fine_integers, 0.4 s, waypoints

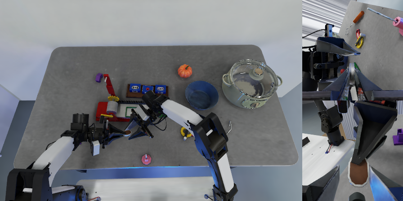R 248 95 133, -55 78 -28, 83 50 -25, 38. L 246 116 143, 7 -96 -26, -37 22 -90, 7. Camera -2 3 914, 47 -1 -88, -3 -100 0
24779,9525,13338,-10755,-15480,-4802,3771,24629,11598,14259,5080,-23093,17863,681

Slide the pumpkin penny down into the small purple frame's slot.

27307,4607,14560,-11492,-15139,-5086,4058,24329,13131,13890,6400,-23060,17195,0
